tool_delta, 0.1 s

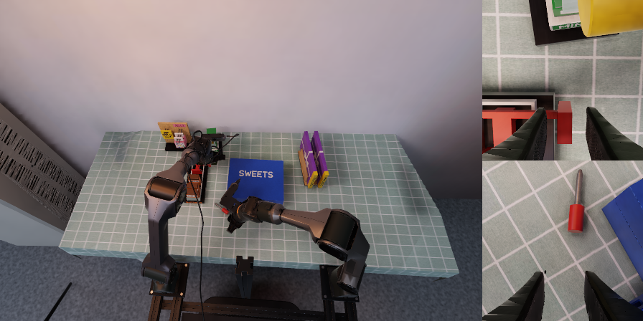R -44 977 330, -29 93 21, 54 -2 84, 28. L -155 997 578, 1 97 25, 100 0 -3, 27. Camera 1053, -2 86 50, 100 2 0

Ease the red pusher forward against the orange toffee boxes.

R516503503491506521501 L499500503500501500499
